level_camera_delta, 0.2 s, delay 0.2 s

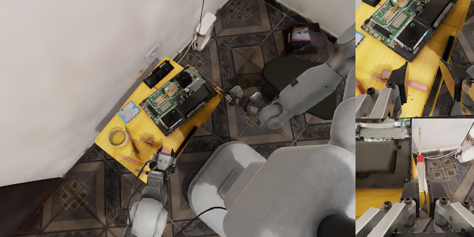R 230 931 319, -50 65 58, 76 0 65, 11. L -42 766 16, 11 79 60, 98 0 -19, 38. Camera 965, 0 98 18, 100 0 0

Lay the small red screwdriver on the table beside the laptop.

R501517502501500500489 L500500500500500500501
